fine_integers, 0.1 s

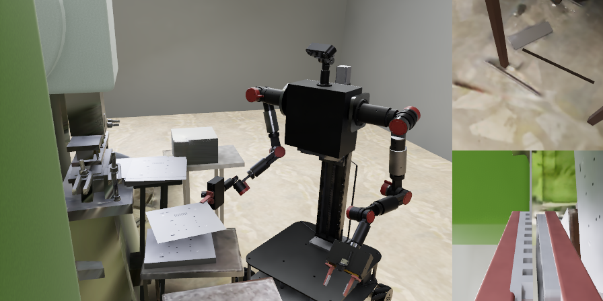R 537 -299 123, 98 21 -1, -1 -1 -100, 2. L 543 389 29, 73 0 -68, -1 -100 -1, 70. Base. Head -20 40. Camera 1667 899 979, -69 -64 -34, -68 73 0
53747,-29872,12253,-13142,10524,-10487,194,54297,38920,2895,-28795,206,-12543,7000,0,0,0,-3496,6993

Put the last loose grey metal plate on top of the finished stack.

53204,-29491,16640,-13142,10524,-10487,0,54294,38925,2894,-28794,199,-12556,7000,-6,0,-7,-3470,6978
